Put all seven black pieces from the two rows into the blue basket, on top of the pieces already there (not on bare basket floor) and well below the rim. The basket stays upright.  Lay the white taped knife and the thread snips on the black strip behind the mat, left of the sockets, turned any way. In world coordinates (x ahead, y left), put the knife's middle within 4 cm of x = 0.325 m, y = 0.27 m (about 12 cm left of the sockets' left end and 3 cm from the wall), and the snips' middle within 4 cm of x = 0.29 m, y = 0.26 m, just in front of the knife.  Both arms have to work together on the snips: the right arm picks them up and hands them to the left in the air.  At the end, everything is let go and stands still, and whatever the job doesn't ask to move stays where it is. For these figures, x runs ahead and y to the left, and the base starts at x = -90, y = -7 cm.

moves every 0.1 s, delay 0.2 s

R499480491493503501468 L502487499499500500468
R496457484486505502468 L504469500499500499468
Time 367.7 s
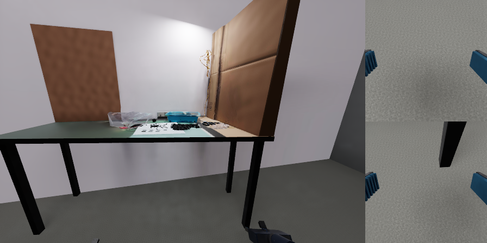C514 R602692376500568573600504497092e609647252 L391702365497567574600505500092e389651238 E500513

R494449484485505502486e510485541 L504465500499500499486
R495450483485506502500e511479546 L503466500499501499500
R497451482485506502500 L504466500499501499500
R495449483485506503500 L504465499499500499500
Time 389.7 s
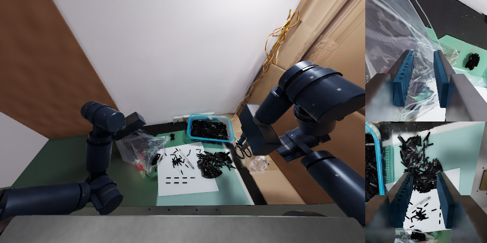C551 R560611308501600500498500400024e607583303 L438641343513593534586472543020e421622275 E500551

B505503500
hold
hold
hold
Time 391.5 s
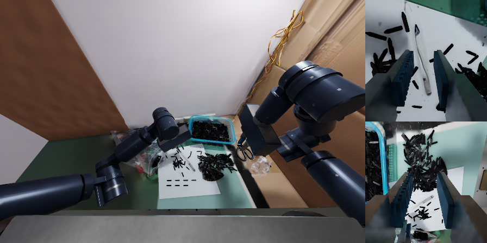C553 R559614303501600500496500400024e606585298 L501664317521598496588483544020e432611282 E500551

L512519475491494505500e509488505
L507514483494494504500e507491503
L504507491497496502500e504495502
L501503496e502498501
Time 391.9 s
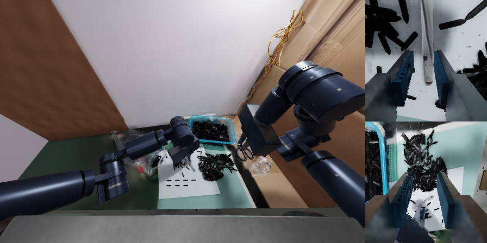C553 R559614303501600500496500400024e606585298 L506672307515598486584495554020e436606284 E500551

L500500499
hold
hold
hold
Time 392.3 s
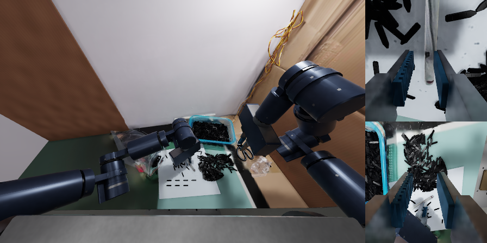C553 R559614303501600500496500400024e606585298 L507673305514598484583497556020e437605284 E500551

L501500501
L502501501499501499500
L502501501
L501501501498500499500
L501501501
L502501501499500499500
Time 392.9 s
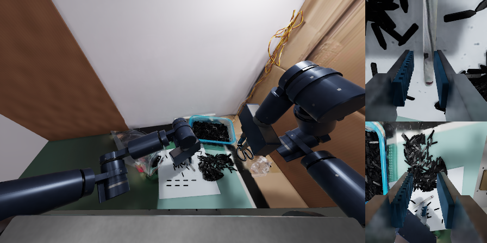C553 R559614303501600500496500400024e606585298 L507674305515597483584497555020e437604285 E500551

L502501501
L502501501499501499500
hold
L500501501
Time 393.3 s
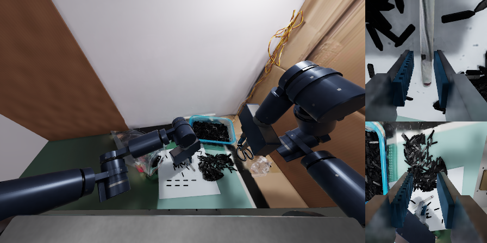C553 R559614303501600500496500400024e606585298 L508674306516597481584497555020e437604285 E500551

L500502501
L500502500
L500502500
hold
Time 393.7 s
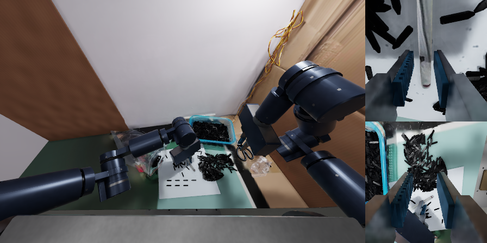C553 R559614303501600500496500400024e606585298 L508675306516597480584497554020e438603285 E500551

L500502500
L500502500
hold
L500501500
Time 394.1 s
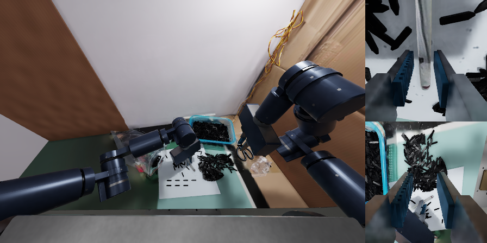C553 R559614303501600500496500400024e606585298 L508676306516597480584497554020e438603285 E500551

hold
L500501500
L500501500
L500502500
hold
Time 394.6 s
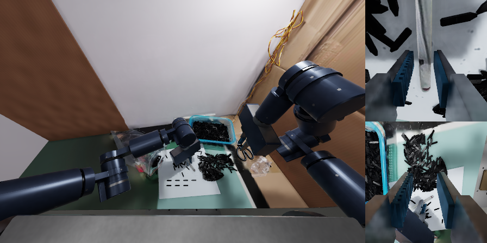C553 R559614303501600500496500400024e606585298 L508676306516597480584497554020e438603285 E500551

hold
hold
L499499500
L499498500
hold
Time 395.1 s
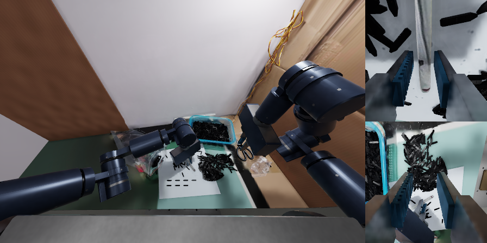C553 R559614303501600500496500400024e606585298 L509676306516597481584497554020e438603285 E500551

L500500500500500500479
L500500500500500500479
L500499500500500500492
L500500500500500500492
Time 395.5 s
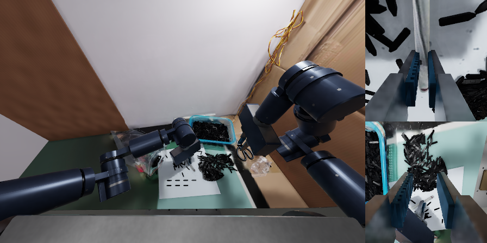C553 R559614303501600500496500400024e606585298 L509676306517597481584496554008e436604285 E500551

L500500500500500500492
L494481508502494499492
L488462515505488498492
L481463521506487498492
L476468526506487498492
L474471530506488498492
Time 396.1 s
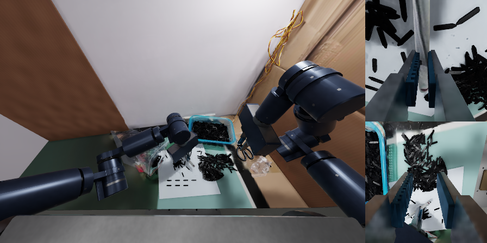C553 R559614303501600500496500400024e606585298 L506666310521597487577492564008e432606286 E500551

L473473531506488498492
L473473531505487498492
L473473531505487498492
L474474532506487498492
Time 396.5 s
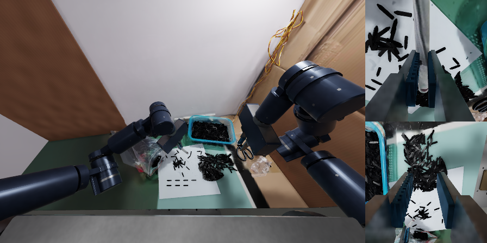C553 R559614303501600500496500400024e606585298 L495653323526597500563483576008e423608289 E500551

L473474532506487498492
L473473531506487497492
L473473531506487497492
L485485518503493499492
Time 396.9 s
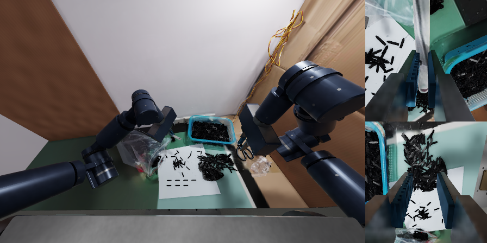C553 R559614303501600500496500400024e606585298 L482640339528595515543473586008e417606293 E500551

L497496504
hold
hold
hold
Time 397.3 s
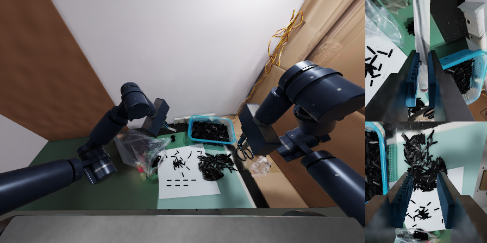C553 R559613303501600500496500400024e606585298 L478637344528594520536470588008e414606293 E500551

L500504505500498499492e500502498
L498515519502491497492e499510492
L493529534504483494492e497520485
L484542542506479494492e495527478
L474551544508478496492e495529473
L467554539509480498493e496529471
